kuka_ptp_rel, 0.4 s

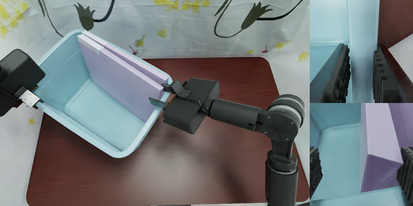R joints 123 -94 -102 -99 40 81 -21, 491 -12 243, 47 73 -50, 79 -60 -14, 52. L joints -57 106 -106 111 -8 33 108, 481 339 227, 0 0 -100, -82 57 0, 14. Camera 274 17 693, 39 -3 -92, -2 -100 2

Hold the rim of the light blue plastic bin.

R: PTP_REL {A1 -0.06, A2 -0.97, A3 -0.66, A4 -1.78, A5 -1.32, A6 1.25, A7 1.69}
R: GRIP(52.1)
L: GRIP(0.0)
